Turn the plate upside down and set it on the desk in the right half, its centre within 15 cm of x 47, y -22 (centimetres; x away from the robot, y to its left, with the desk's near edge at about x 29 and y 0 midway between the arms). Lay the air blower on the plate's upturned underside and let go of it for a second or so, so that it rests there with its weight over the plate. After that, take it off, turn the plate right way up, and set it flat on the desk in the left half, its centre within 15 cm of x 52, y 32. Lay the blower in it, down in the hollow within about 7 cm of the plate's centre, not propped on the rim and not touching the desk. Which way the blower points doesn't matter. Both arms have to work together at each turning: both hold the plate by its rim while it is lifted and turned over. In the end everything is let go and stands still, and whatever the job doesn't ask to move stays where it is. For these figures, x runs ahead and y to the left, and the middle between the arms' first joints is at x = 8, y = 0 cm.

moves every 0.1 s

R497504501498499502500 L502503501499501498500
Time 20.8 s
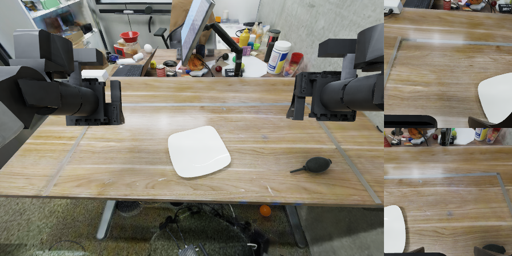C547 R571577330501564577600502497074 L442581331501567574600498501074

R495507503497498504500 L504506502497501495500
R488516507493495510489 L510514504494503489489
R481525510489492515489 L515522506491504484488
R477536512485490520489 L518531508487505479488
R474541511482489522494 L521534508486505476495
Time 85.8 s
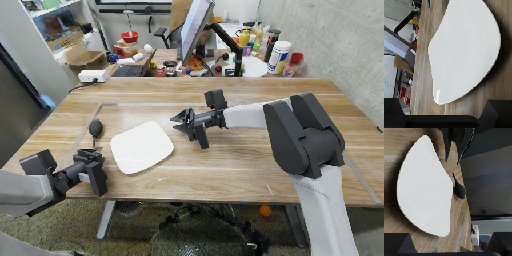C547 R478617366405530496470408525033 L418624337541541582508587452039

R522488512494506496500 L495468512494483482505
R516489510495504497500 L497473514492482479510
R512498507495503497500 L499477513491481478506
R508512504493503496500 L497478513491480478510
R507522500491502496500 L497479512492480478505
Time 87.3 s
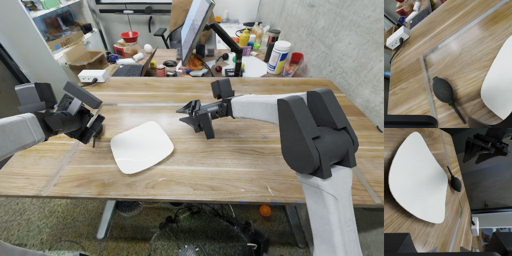C547 R483611369406533499468410530033 L404606351494561579583547469074

R500508500 L504509511491480477500
R500502500 L504510512491480477500
L504512513491479477500
L505513513491479477500
L506515512491480477500
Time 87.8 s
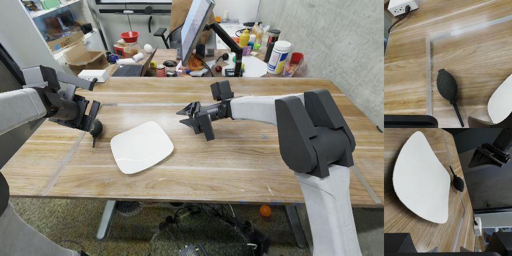C547 R483613369406533499468411531033 L400607355485572567596528491074

L508516511492481478500
L510515509494486482500
L510514507496488483500
L510513508497490484500
L509512512497490485500
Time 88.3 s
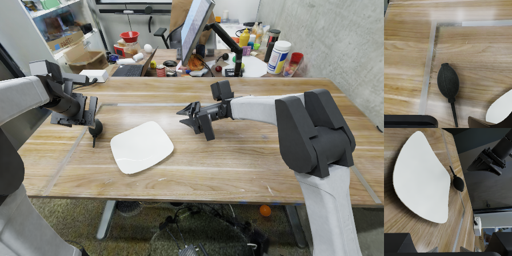C547 R484613369406533499468411531033 L399611356483581557598516508074

L508510513498491486500
L508510511499492486500
L508511510499492487500
L509509510501495488500
L510508510502497490500
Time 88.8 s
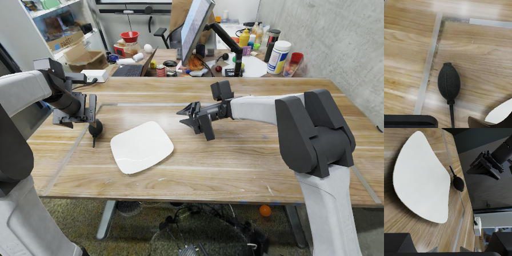C547 R484613369406533499468411531033 L398613357483584551598510517074

L510506509503499491500
L510505511504500492500
L509505512504500492500
L509504512504500492500
L509504512504501493500
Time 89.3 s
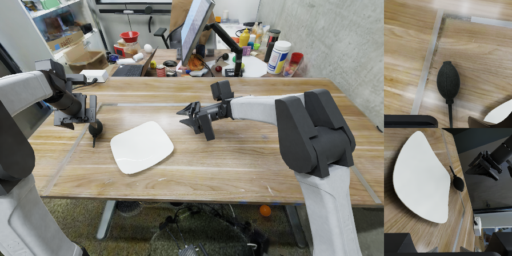C547 R484613369406533499468411531033 L399614357483585550598508519074

L508501510504502494500
L507499508504502496500
L504498507504502497500
L501498506503501499500
L499498505
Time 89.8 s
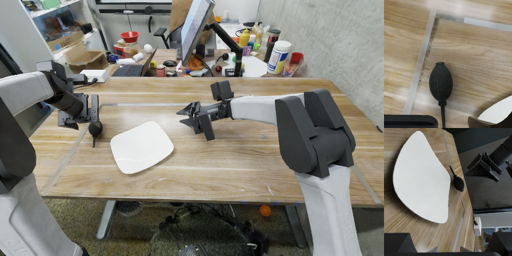C547 R484613369406533499468411531033 L401615358489585551598502518074

L498498504
L497498503
L498499502
hold
hold
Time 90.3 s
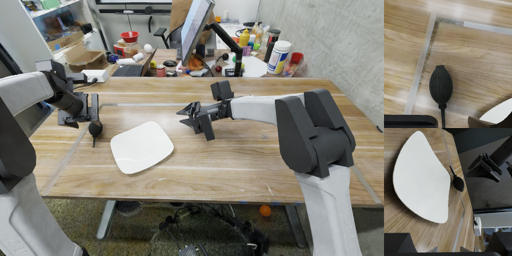C547 R484613369406533499468411531033 L401614359489584553598502518074

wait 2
L498504502
L497508504499499500500
L494519511498497499500
L491528516497495498500
L490535520497493497500
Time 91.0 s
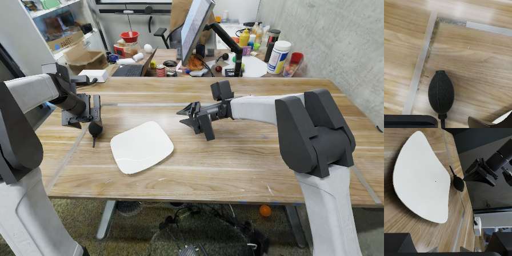C547 R484613369406533499468411531033 L399620364489585551598501520074

L489538520497492497500
L492524513498494498500
L491519511499495499500
L491515511500495500500
L491513511500496501500
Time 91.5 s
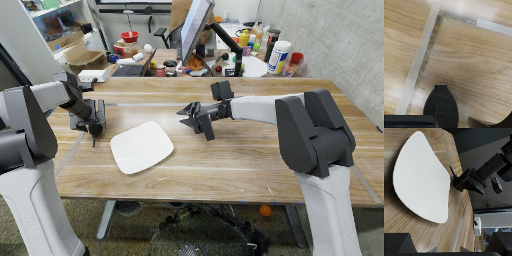C547 R484613369406533499468411531033 L397631371490586549597497524074

L493514507499497501500
L495511501499497501500
L496505499
L496502499500498501495
L496502498499498501495
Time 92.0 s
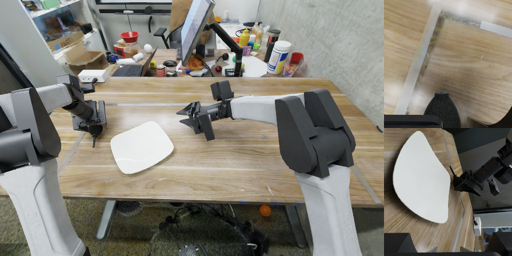C547 R484613369406533499468411531033 L397633372490586549597497526068

L497502497498498501494
L497503497498498501494
L497502497498499501495
L498503497498499501494
L499502497499500500494
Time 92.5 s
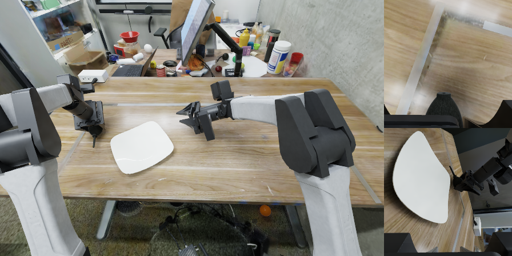C547 R484613369406533499468410531033 L396634372488586549596498527054

L500501497499500500494
L500501497499500500494
L501501498499500500495
L501501498499500499494
L501501498499500499495
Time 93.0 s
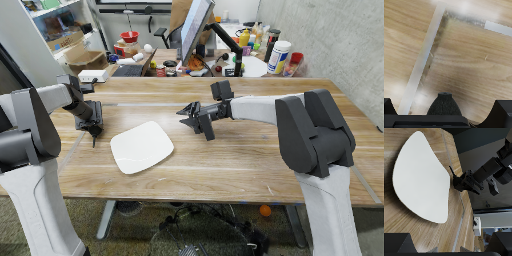C547 R483613369406533499468410531033 L396634372487586549596499527046

L501501498499500499494
L501501498499500499494
L501501498499500499495
L502501498499500499494
L501501498499500499495
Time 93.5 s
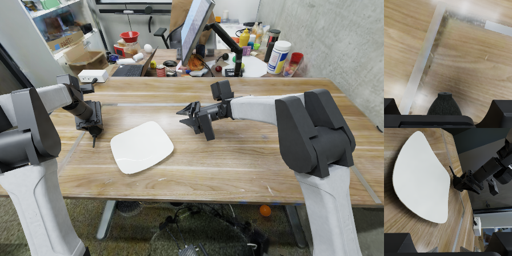C547 R483613369406533499468410531033 L396634372487586549596499527043

L501501498499500499495
L501501498499500500507
L501501499
L501495499
L501489499
